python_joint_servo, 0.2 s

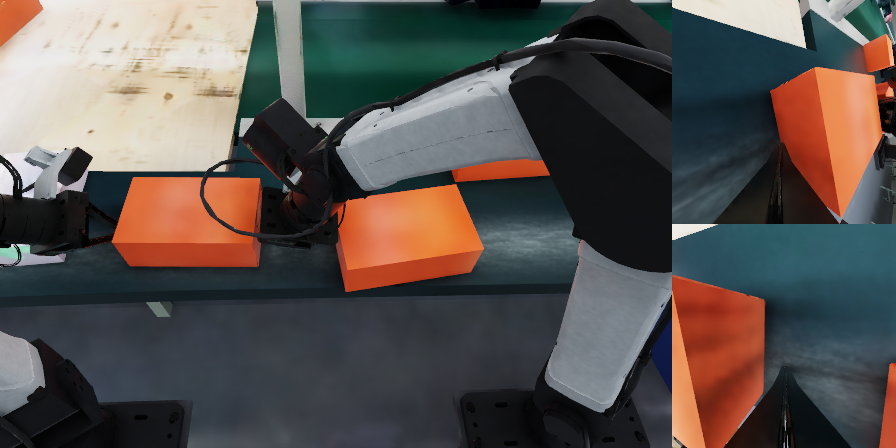R joints 49 107 60 -20 -5 49, 254 56 16, 19 36 -91, 5 -93 -36, 0. L joints 32 97 44 -39 44 36, 266 285 28, 34 -61 -72, -19 -79 58, 0. Camera -90 0 552, 57 -4 -82, -4 -100 2
right.servo_j([0.856, 1.861, 1.052, -0.350, -0.093, 0.861])
right.gripper.move(0.000)
left.servo_j([0.550, 1.689, 0.764, -0.678, 0.769, 0.637])
left.gripper.move(0.000)

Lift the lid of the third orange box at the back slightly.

right.servo_j([0.856, 1.862, 1.055, -0.348, -0.091, 0.864])
left.servo_j([0.550, 1.685, 0.763, -0.654, 0.762, 0.637])
